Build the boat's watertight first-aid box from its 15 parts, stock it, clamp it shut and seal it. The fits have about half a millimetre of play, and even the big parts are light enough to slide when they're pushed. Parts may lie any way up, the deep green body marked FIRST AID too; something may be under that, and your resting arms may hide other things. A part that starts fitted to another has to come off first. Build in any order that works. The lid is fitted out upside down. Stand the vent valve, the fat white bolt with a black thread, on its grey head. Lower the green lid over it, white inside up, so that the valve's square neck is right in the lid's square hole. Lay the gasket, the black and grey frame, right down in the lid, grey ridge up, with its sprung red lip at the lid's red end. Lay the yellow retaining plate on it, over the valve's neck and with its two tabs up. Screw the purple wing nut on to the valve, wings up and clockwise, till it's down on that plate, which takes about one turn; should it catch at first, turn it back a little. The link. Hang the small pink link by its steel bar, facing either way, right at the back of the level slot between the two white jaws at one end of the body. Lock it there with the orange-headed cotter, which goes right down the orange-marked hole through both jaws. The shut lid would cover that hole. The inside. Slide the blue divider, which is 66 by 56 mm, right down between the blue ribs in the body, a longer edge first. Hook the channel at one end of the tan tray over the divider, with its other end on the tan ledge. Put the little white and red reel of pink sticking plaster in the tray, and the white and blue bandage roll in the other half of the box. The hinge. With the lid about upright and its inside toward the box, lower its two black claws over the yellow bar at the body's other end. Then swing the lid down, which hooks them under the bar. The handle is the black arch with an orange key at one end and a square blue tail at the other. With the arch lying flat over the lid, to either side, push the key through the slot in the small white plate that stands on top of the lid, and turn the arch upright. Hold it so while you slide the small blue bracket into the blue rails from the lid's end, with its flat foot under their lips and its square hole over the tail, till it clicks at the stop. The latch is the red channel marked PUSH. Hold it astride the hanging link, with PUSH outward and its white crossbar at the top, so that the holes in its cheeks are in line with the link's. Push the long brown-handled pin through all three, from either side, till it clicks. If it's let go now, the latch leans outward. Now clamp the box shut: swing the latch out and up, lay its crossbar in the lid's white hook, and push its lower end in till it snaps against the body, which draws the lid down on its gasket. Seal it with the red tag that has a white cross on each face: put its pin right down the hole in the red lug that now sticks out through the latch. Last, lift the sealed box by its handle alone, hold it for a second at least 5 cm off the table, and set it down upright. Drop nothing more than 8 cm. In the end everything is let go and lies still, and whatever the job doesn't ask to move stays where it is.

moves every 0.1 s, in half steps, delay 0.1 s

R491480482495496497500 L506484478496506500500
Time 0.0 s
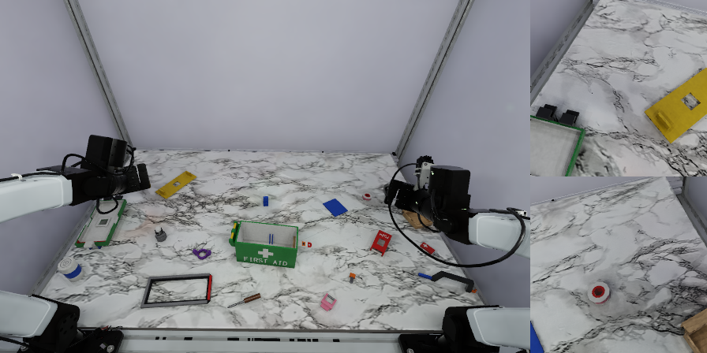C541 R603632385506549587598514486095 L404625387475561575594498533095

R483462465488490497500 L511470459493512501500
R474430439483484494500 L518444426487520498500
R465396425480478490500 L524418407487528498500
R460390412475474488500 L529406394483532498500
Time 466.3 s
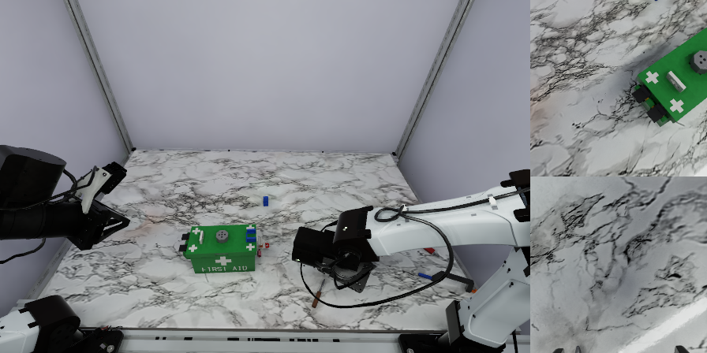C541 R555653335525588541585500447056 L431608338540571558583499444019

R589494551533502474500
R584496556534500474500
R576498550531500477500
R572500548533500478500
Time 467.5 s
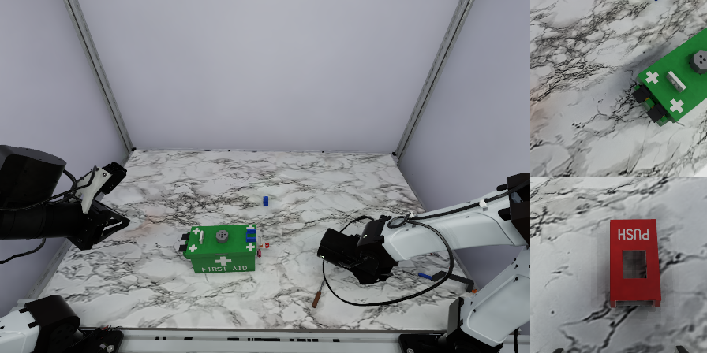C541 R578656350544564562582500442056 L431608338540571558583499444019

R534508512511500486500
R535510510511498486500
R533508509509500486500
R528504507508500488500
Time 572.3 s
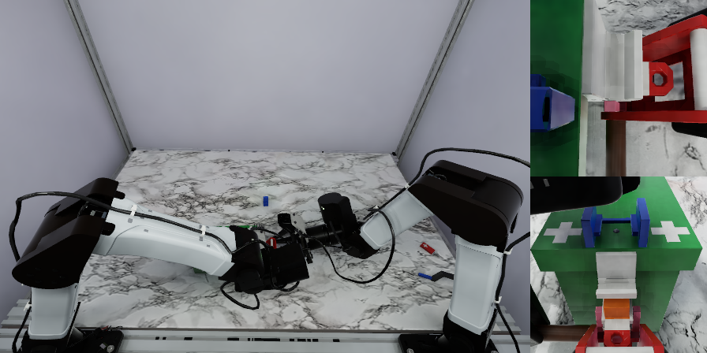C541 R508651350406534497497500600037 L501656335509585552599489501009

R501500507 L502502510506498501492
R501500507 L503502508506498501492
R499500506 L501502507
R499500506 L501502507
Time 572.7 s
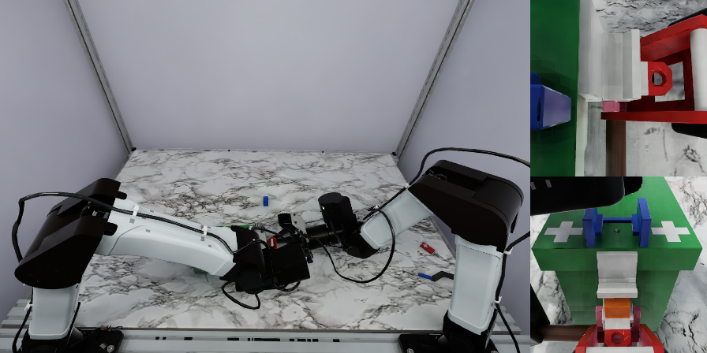C541 R508651350406534497496498600037 L501656336509585552599489501009

R499500506 L499502506
R498500504 L500502504
R498500504 L498502504
R498500504 L498500504
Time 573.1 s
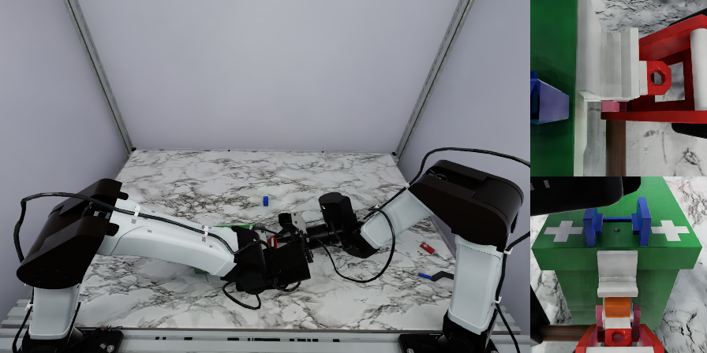C541 R508651350406534497497498600037 L501656336509584553599489501009

L498500504
R498500504 L498500504
R498500504 L498500504
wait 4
L499500502502500501515
L499500502502500501515
L499500502502500501513
L501508479490506502500
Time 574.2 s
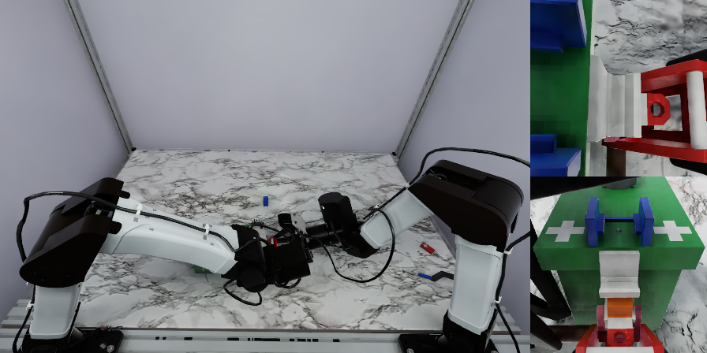C541 R508652350406534497496498600037 L501655340508581558599488503022

L497512474488506506500
R498498504 L497512474488506506500
L497512474489506504500
L499512475489506504500
L499510475490506502500
L500510478490504502500
L502508483493504501500
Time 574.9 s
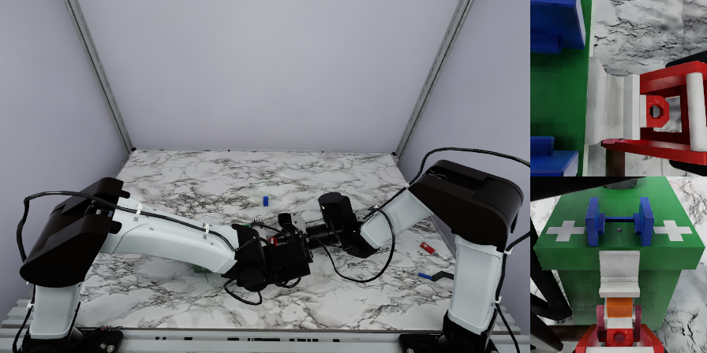C541 R508651350406534497496499600037 L501655339507582557599489503023

L502506487496502500500
L503502493
L502502496
hold
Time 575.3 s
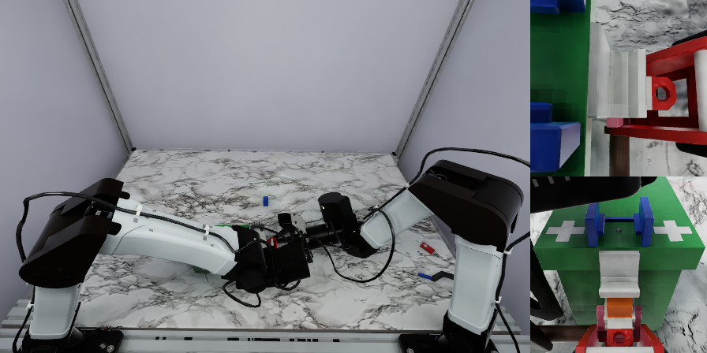C541 R508652350406534497496499600037 L501656337508583555599490502023

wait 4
L497490492500500500500
L495480482
L496470476
L498460472498502499500
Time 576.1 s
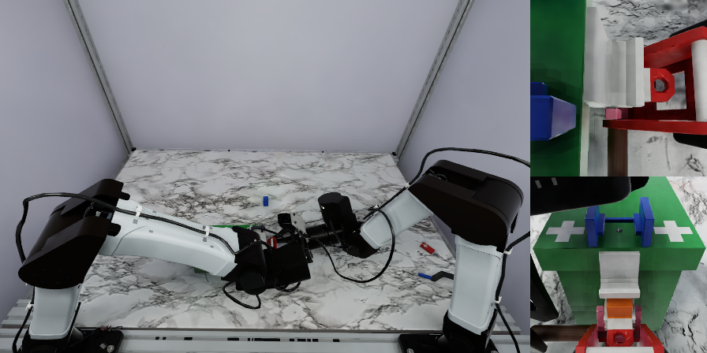C541 R508652350406534497496498600037 L501656336507584554600490501023

L485430486
L474400499502502496500
L460360505504502495500
L450338507505506494500
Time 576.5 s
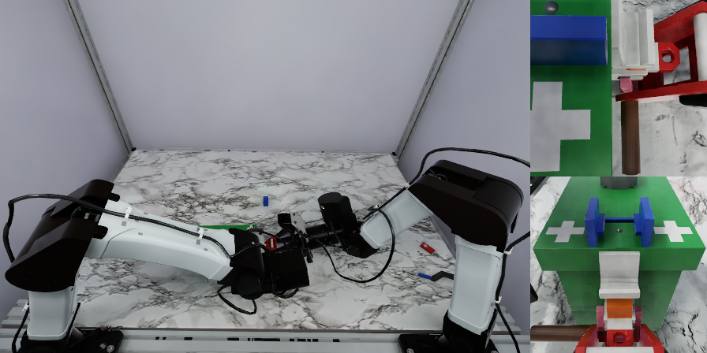C541 R508652350406534497496499600037 L498651333507584554600492500023

L434334513508508497500
L422340516508508502500
L408352520509508504500
L400360523510510507500
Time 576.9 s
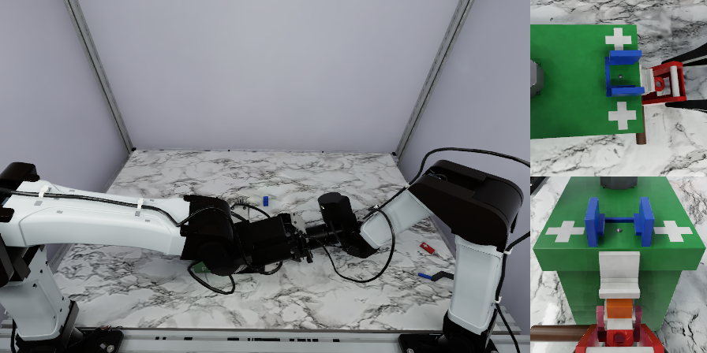C541 R508652350406534497496499600037 L489627333512583555599489495023

L387370523512512508500
L380376524514514507500
L372386523514516507500
L364400524515516510500
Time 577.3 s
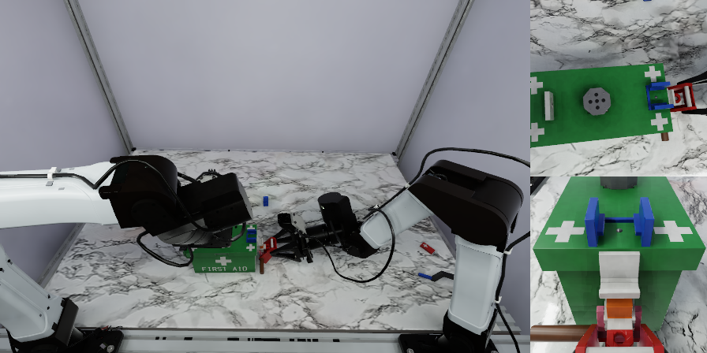C541 R508652350406534497496499600037 L476611335515581557599488490023

L370428522514514511500
L382450519513514515500
L397462515511514514500
L430476511507510512500
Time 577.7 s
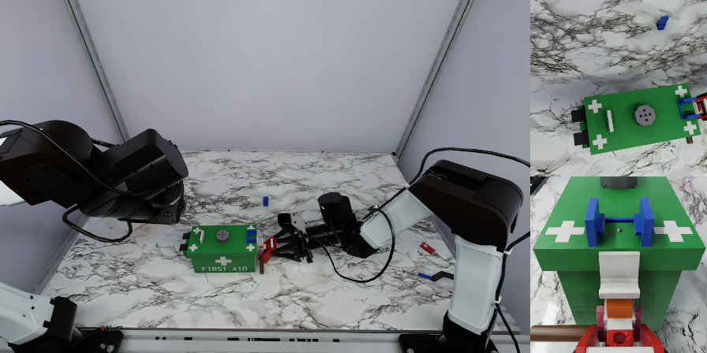C541 R508652350406534497496499600037 L458598338519577561598489484023

L429484508506512510500
L425488508506512510500
L409488510506514510500
L433484506506512505500
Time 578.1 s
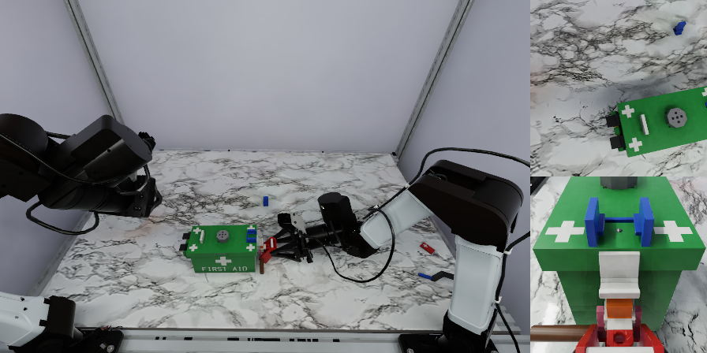C541 R508652350406534497496499600037 L446595340518576563598493480023

L436500505506518505500
L437522505505524507500
L433532510505524507500
L446528510510526503500
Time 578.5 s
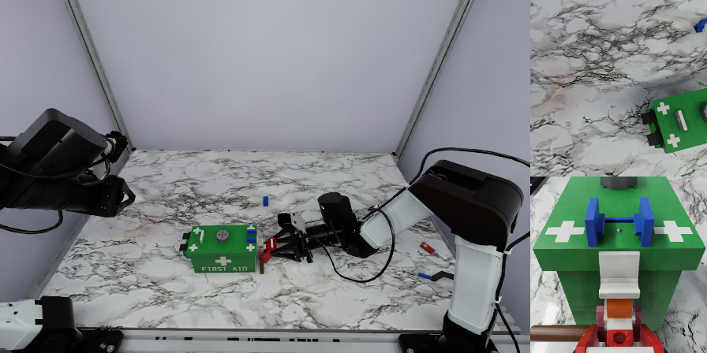C541 R508652350406534497496499600037 L432596341517575564597497478023

L471524510512528499500
L485530513510526498500
L493522514510524498500
L502514514511520496500
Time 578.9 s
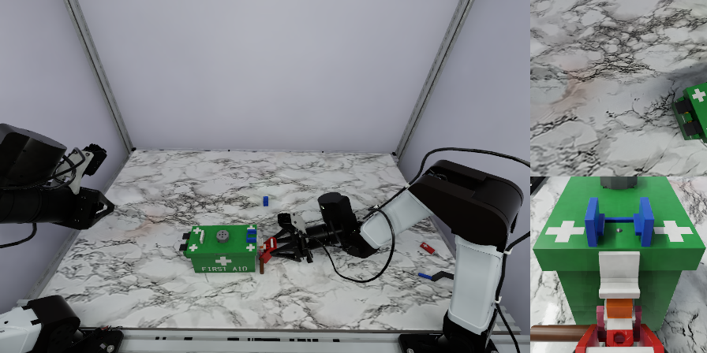C541 R508652350406534497496499600037 L421604341519575564596499473023

L505506513511516496500
L507502512510512494500
L505500513510508494500
L502498514510506494500
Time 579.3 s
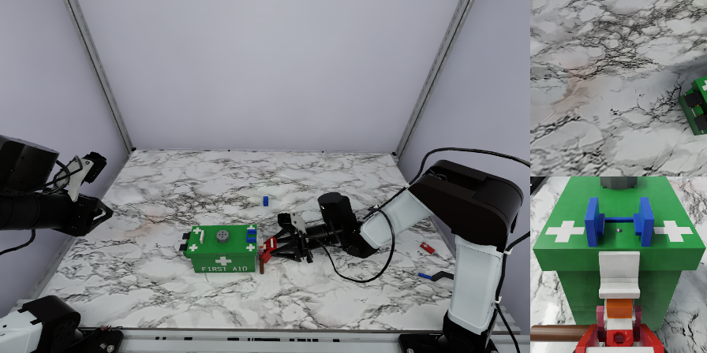C541 R508652350406534497496499600037 L420607341521574563595500469023

L500498513509506495500
L500498513509506495500
L503498512509506495500
L506494512509506495500
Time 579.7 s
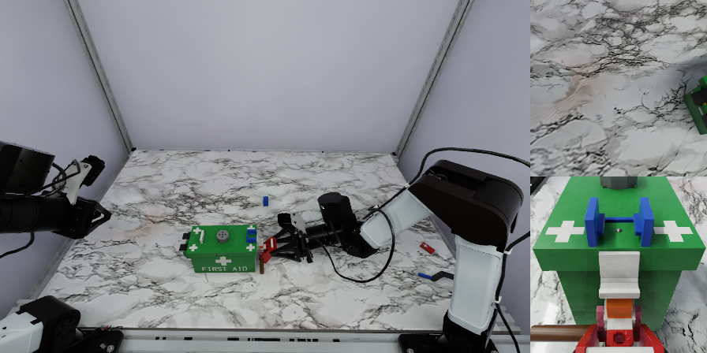C541 R508652350406534497496499600037 L418609342521575563595500469023

L509488513510506494500
L509486513510504494500
L509486513510504494500
L510486511509504495500
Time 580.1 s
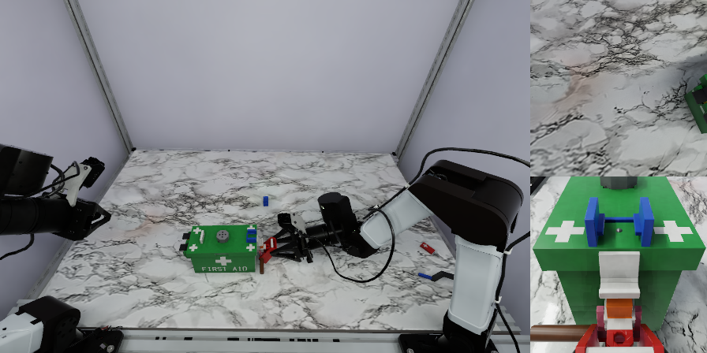C541 R508652350406534497496499600037 L418609342522574563595499468023

L509486513509504495500
L508488511509502495500
L505492509506502496500
L503494504
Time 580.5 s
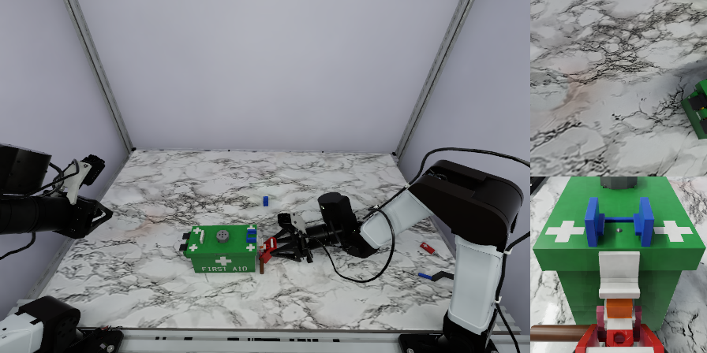C541 R508652350406534497496499600037 L419608343524572565594499467023

hold
hold
hold
R498498499502500492490
R497496496503500484490
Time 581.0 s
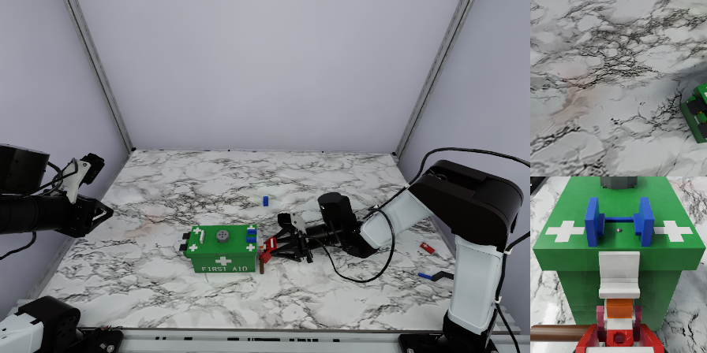C541 R508652350406534497496499600037 L419608343525571566594499467023

R497492496502500477490
R504490497503502470490
R510488498503500470490
R513488500504500469490
